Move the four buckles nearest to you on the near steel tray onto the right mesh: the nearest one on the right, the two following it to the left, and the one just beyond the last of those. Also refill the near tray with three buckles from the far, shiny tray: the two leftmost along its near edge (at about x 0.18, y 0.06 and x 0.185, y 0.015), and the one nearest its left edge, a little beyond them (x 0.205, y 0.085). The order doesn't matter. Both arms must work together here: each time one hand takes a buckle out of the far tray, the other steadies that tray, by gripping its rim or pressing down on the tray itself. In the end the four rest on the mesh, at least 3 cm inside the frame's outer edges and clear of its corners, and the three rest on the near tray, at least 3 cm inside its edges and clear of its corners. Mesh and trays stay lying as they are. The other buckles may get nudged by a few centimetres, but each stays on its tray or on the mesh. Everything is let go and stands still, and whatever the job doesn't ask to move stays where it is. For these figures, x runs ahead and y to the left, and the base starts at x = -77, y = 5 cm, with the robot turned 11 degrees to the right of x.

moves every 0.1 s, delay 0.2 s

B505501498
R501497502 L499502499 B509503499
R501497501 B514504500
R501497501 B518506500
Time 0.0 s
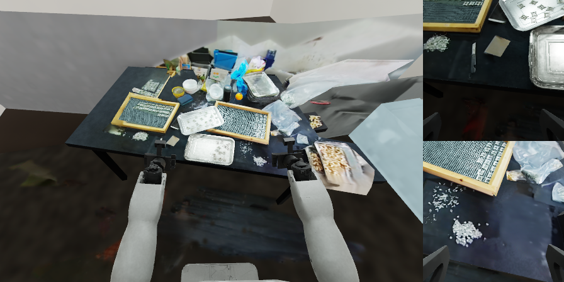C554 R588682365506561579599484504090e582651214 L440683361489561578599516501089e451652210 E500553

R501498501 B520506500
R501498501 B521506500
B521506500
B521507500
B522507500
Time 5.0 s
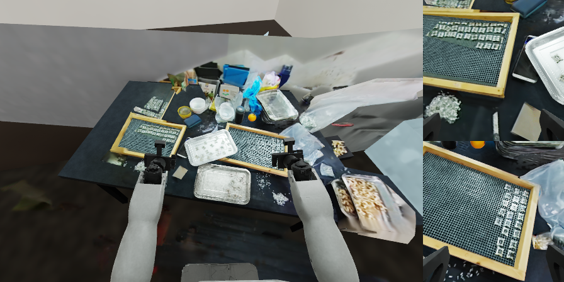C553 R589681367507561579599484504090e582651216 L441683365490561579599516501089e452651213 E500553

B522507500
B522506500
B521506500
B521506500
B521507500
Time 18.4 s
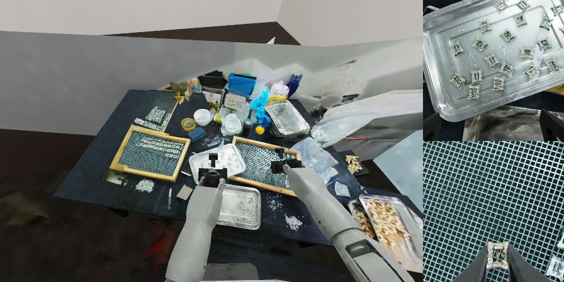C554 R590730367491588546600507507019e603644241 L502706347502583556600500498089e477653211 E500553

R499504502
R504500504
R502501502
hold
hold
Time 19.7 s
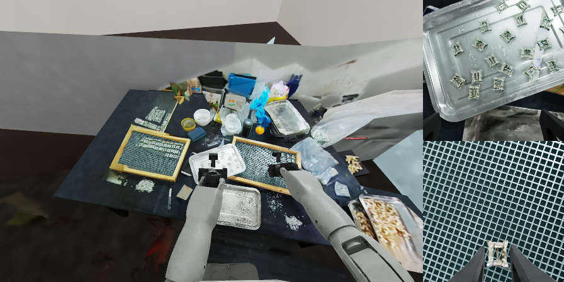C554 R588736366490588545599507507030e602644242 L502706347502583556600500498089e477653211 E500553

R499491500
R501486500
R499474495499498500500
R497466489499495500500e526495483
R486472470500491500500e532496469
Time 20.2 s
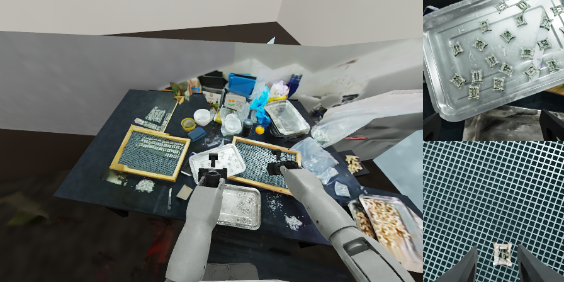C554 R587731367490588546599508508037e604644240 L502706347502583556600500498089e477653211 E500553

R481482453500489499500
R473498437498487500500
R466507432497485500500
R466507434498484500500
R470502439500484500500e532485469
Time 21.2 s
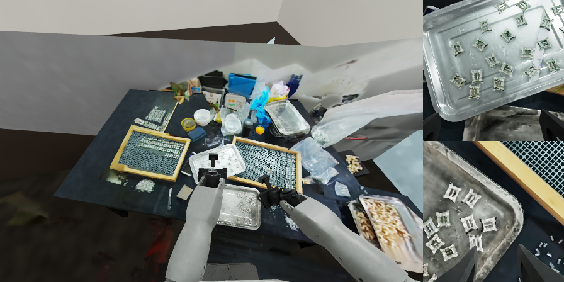C554 R562721321471588537586508550037e628637212 L502706347502583556600500498089e477653211 E500553

R473502449499490500500
R479504463500493500500
R482506473500495500500e505496496
R490510488e502499504
R495512498
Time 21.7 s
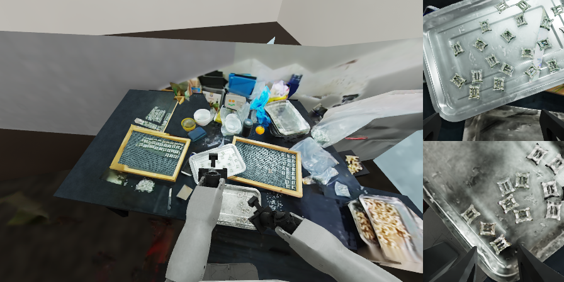C554 R548722297464588530576509564037e633634204 L502706347502583556600500498089e477653211 E500553

R500508511
R500508510
R497507506
R497508504
R496507503
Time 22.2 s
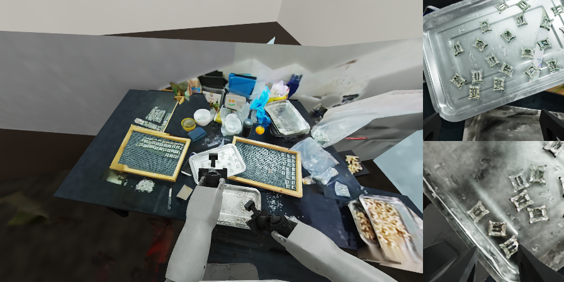C554 R546727296464589530575508565037e632634206 L502706347502583556600500498089e477653211 E500553

R497506504
R497506504e500500508
R497505504e500500509
R500502503
R503500504
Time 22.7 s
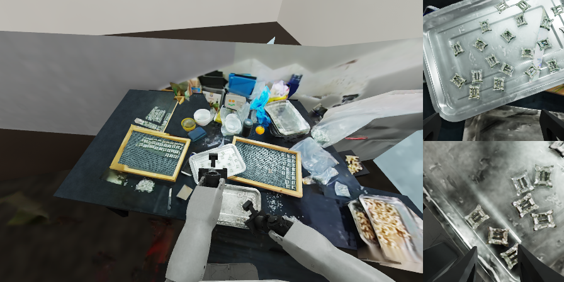C554 R544730296464588529575509566037e630636207 L502706347502583556600500498089e477653211 E500553

R502500503
R502500502
R502500502
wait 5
R500503502
R499505504
R498507504
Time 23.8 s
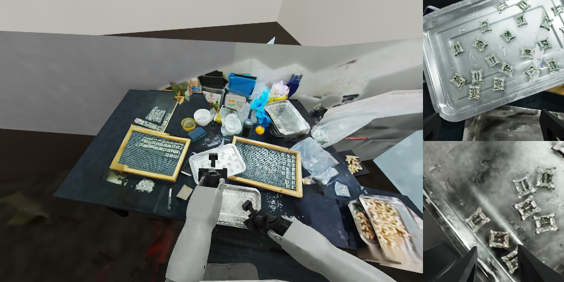C554 R544731297464588530575509566037e630636209 L502706347502583556600500498089e477653211 E500553

R495506504
R493505503
R494505502
R495503501
R496501499
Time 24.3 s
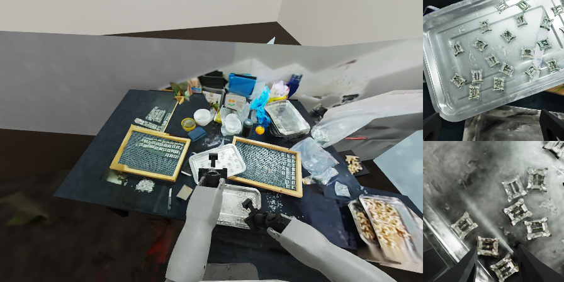C554 R545734300465589530576508565037e629637210 L502706347502583556600500498089e477653211 E500553

R496500498
R496500498
R496500498
R496500498
R497500498
R498500499
hold
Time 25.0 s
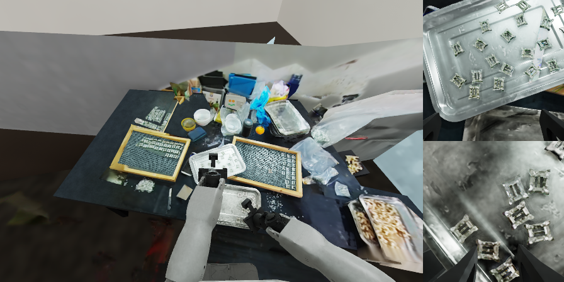C554 R544734300465589530576508565037e628637211 L502706347502583556600500498089e477653211 E500553

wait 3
R498501500
R496502500
R495503499
R494503500
R496503501
R498503501
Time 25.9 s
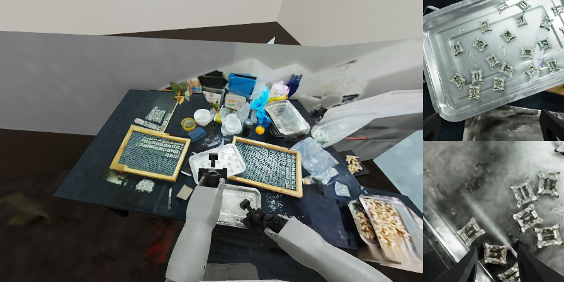C554 R542735299464588530575509565037e627638211 L502706347502583556600500498089e477653211 E500553

R500502502
R501502501
R501503501
R501503501
R501502501
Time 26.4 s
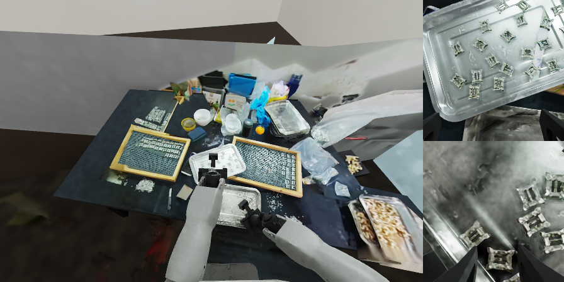C554 R541736299464588530575509565037e626639211 L502706347502583556600500498089e477653211 E500553

R501501501e503498504
R501501501
R502501502
R502501501
R502501501
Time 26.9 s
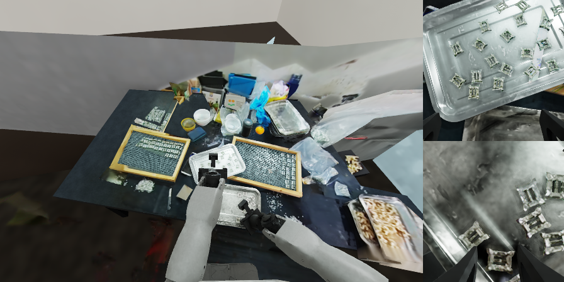C554 R541737299464588530575508566037e626638212 L502706347502583556600500498089e477653211 E500553

R502501501
R502501500
R502501501500500500480
R502501501500500500480
R501500499500500500490
R501501499500500500492
R500501499500500500492
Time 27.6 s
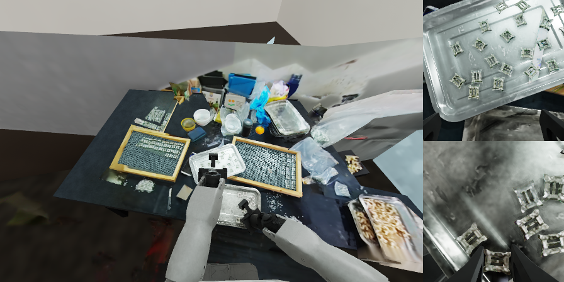C554 R541737300464588530575508566025e626638212 L502706347502583556600500498089e477653211 E500553

R500500499500500500492
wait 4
R500492500
R500485500
R503469505500502500490
R505457510500503500490
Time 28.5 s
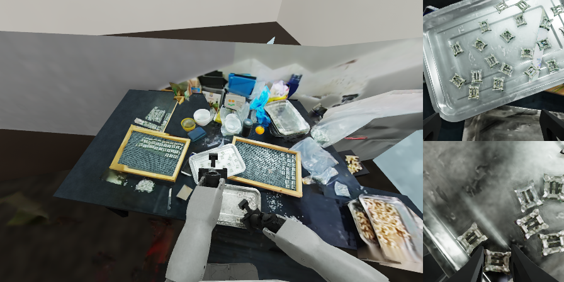C554 R541736300464588530575509566025e627638213 L502706347502583556600500498089e477653211 E500553

R516462532501505500490
R526475550501506500490
R534489564501508499490
R535493570502509499490
R532496570501509500490e493499539
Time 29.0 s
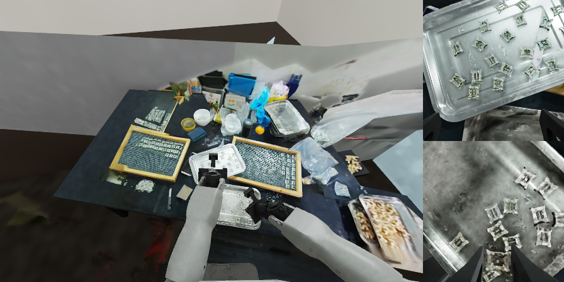C554 R548723311466589532580509560025e630636216 L502706347502583556600500498089e477653211 E500553

R527496567501509501490e491499541
R529495569501509501490
R531494572502509500490
R530493571502508500490
R528493569502508501490
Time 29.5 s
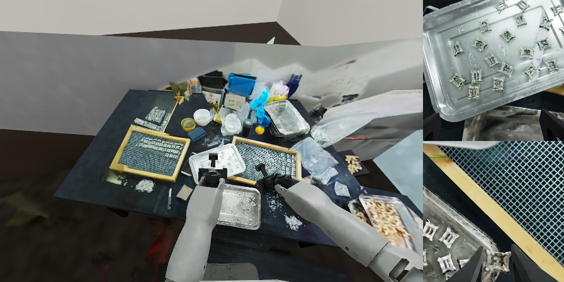C554 R564723342473589536588508547025e626635233 L502706347502583556600500498089e477653211 E500553

R523502559502506501490
R519512550501505500490
R508520529501503500490
R498522514
R493519502
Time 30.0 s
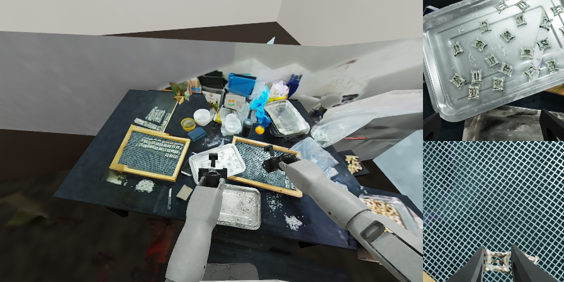C554 R578726370478588541593507536025e617634251 L502706347502583556600500498089e477653211 E500553

R495515500
R497506502
R498503503
R498500505
R498500504
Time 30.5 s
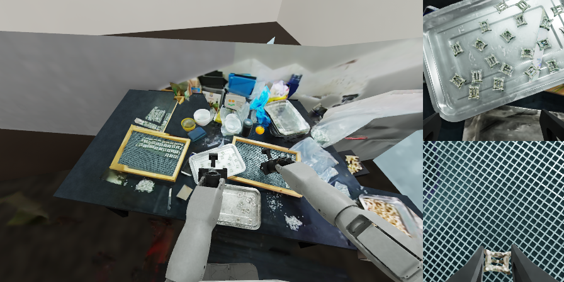C554 R577735370477589540593508536025e610635255 L502706347502583556600500498089e477653211 E500553

R496499503
R496498502
R497498503
R498498503
R498498502
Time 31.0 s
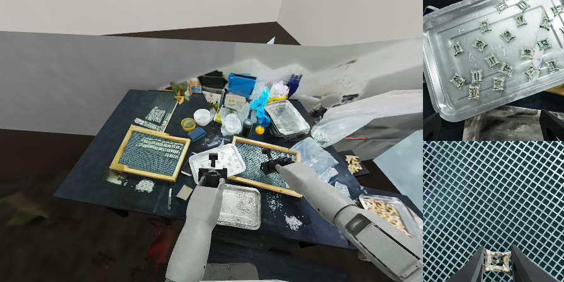C554 R577736371477588541593508536025e610635255 L502706347502583556600500498089e477653211 E500553

R499498501
hold
hold
R500500500499501500515
R500500500500501500515
R499499500500500500512
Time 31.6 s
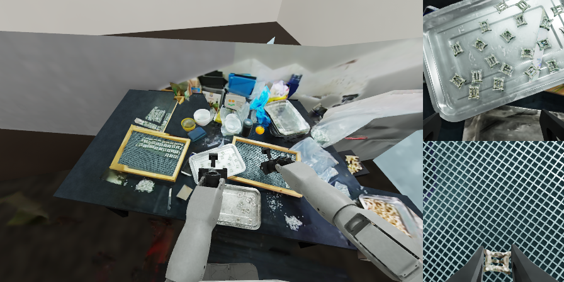C554 R577735371477588541593508536026e610635256 L502706347502583556600500498089e477653211 E500553

R500498500
R500491500
R500485500
R499472494500503500500
R499465487500506500500
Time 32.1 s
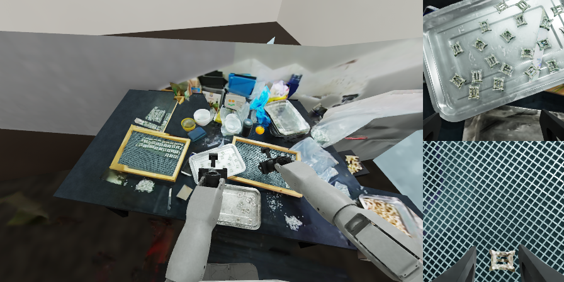C554 R575733372476588541593508536039e610636254 L502706347502583556600500498089e477653211 E500553

R487476463499507500500
R477490443499508500500
R467503427497510500500e501520436
R460507418497511501500e494521430
R458505416498513501500e487521427
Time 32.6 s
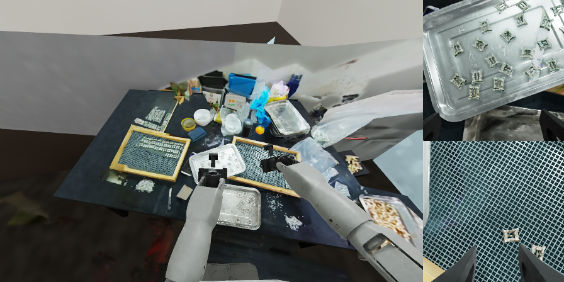C554 R573719364482587545597506525039e616638241 L502706347502583556600500498089e477653211 E500553

R457503415499515502500e481520424
R456502412499517502500e476518422
R454502407498518502500e470516418
R452502404498518502500e464513415
R451502402498518502500e458510412
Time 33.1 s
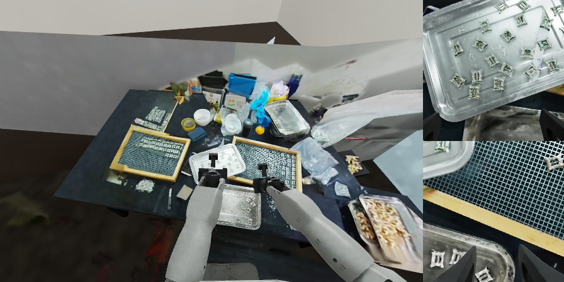C554 R560720336490588547599506509039e612645217 L502706347502583556600500498089e477653211 E500553

R453501406498517502500e455505415
R456501410498515501500e453501417
R461504423498512501500e454498428
R466507436499510501500e457496440
R476512460499506501500e464498461
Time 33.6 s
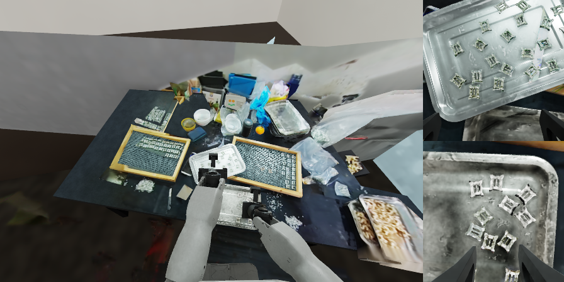C554 R545721307498588547599507491039e600648192 L502706347502583556600500498089e477653211 E500553

R485515482498503502500
R497511503
R504508509
R501508507e484502500
R498508504e481502497
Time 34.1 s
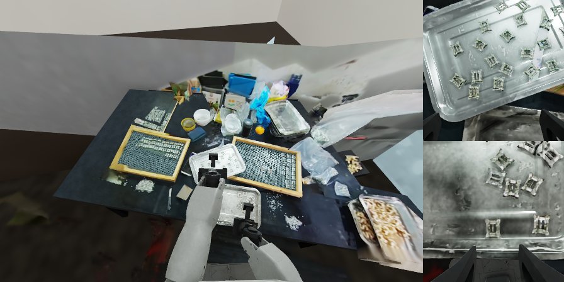C554 R537726294500589546598508483039e588648178 L502706347502583556600500498089e477653211 E500553

R495507501
R493509497
R498509499
R499507501e488501499
R500503503e489500498
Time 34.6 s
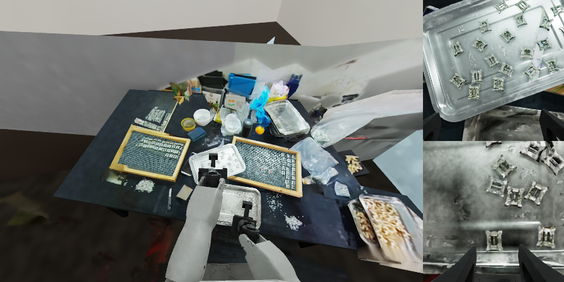C554 R536729296501588547598508483039e583649179 L502706347502583556600500498089e477653211 E500553

R498501500
R498501498
R500501498
R500501498
R500501498
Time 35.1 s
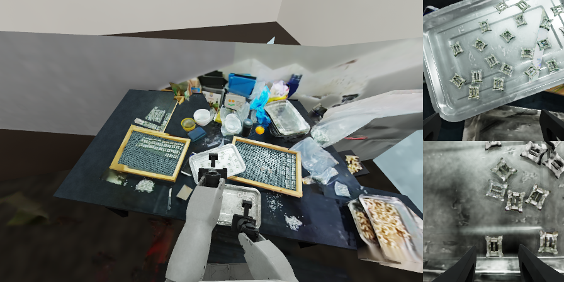C554 R536730298501588547598508483039e580649179 L502706347502583556600500498089e477653211 E500553

R500501498
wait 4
R500503501
R499506501
R499507502
R498506502
R498504505e491501501
R498504506e489501501
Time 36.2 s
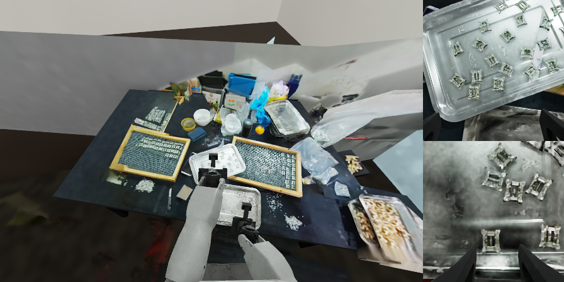C554 R536733296501589545598507483039e580649179 L502706347502583556600500498089e477653211 E500553

R496504504
R497503503
R499502503
R499501505
R499501506
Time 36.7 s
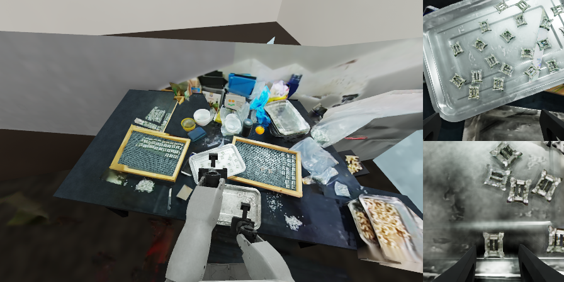C554 R536736296501589546598508483039e577650179 L502706347502583556600500498089e477653211 E500553

R499501505
R499501504
R498501504e493500501
R499501504e493500500
R497501502
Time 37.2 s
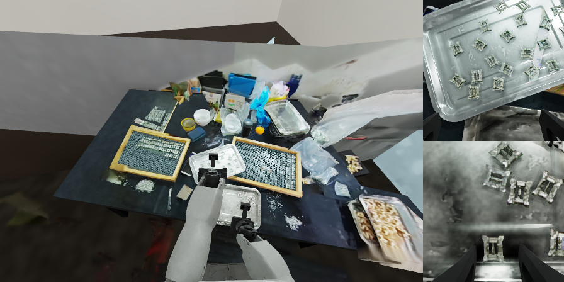C554 R536737297501589546598507483039e577650180 L502706347502583556600500498089e477653211 E500553

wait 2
R500501502
hold
R499501501500500500471
R499501501500500500471
R500501500500500500484
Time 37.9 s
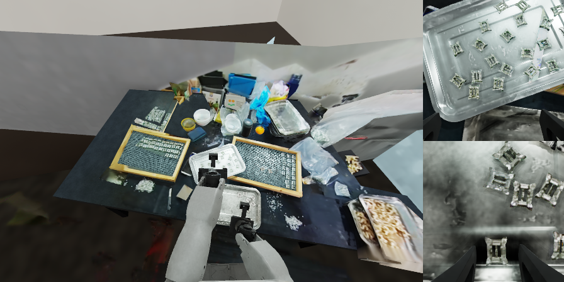C554 R535737298501589546598508483033e575650180 L502706347502583556600500498089e477653211 E500553

R502501500500500499492
R502501500500500499492
R501501500500500500492
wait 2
R501493500
R501486500
R504470504
R505457508
R520461524
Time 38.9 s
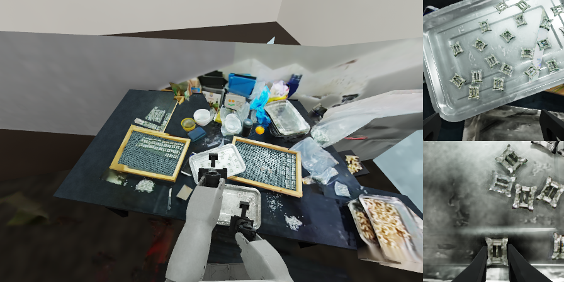C554 R535734298501589546598507483019e575650180 L502706347502583556600500498089e477653211 E500553

R534472539e509505520
R548486550e516508534
R549489557
R545494556
R545495555
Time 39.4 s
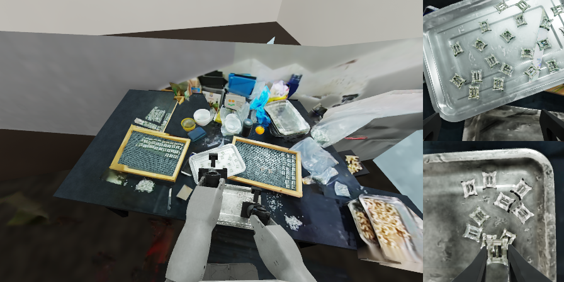C554 R549722313501589546598508483019e579651186 L502706347502583556600500498089e477653211 E500553

R547495556e533500550
R548494556e536497552
R551493557
R549494555
R538504545
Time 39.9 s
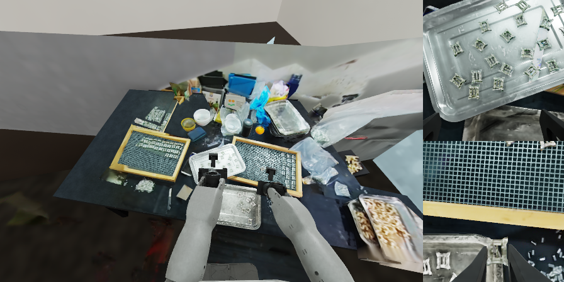C554 R570723338500589546598508483019e591652209 L502706347502583556600500498089e477653211 E500553

R530514537
R516520521e515492527
R506522508e511494517
R501516502
R502510502
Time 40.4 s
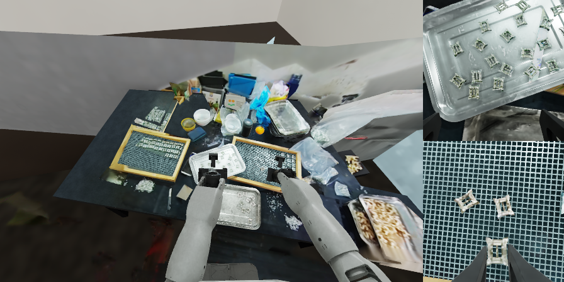C554 R585730355501589546598508483019e599649227 L502706347502583556600500498089e477653211 E500553

R499504504
R498501505
R496500504
R497500503
R495499503e504498503
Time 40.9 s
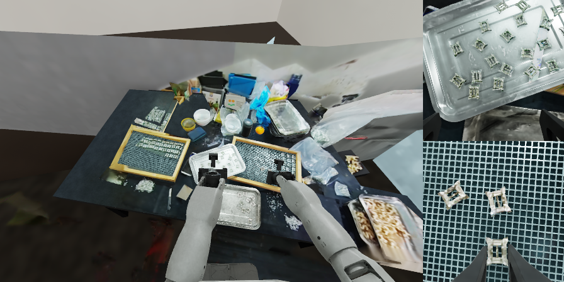C554 R587735354501589546598507483019e600648229 L502706347502583556600500498089e477653211 E500553

R495497503e504498502
R497495503
R501496503
R501496502
R500498501
